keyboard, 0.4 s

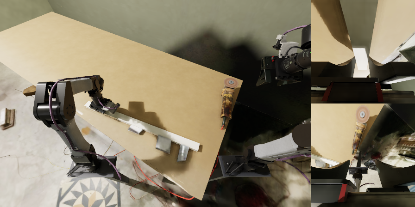R 489 424 400, 1 88 47, 100 -1 0, 87. L -368 714 456, -2 100 -2, -39 -2 -92, 41. Camera 738, -1 82 57, 100 1 0

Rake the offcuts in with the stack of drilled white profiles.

L> d10 r2 w37 i1 q3 x11
